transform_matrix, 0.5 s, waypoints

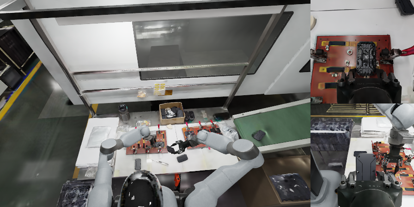R 390 -183 493, 0 76 -65, 100 0 0, 57. L 540 -59 280, -1 -34 -94, -100 3 0, 56. Camera -60 -54 1649, 64 -2 -77, -6 -100 -3
right matrix: -0.002 1.000 0.002 0.390 0.647 0.000 0.763 -0.183 0.763 0.003 -0.647 0.493; gripper: 0.057
left matrix: -0.026 -1.000 -0.008 0.540 -0.941 0.028 -0.338 -0.059 0.338 -0.001 -0.941 0.280; gripper: 0.056

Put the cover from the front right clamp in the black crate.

right matrix: -0.001 1.000 0.004 0.390 0.647 -0.003 0.763 -0.183 0.763 0.003 -0.647 0.493; gripper: 0.040
left matrix: -0.026 -1.000 -0.007 0.543 -0.940 0.027 -0.340 -0.056 0.340 -0.002 -0.940 0.299; gripper: 0.040
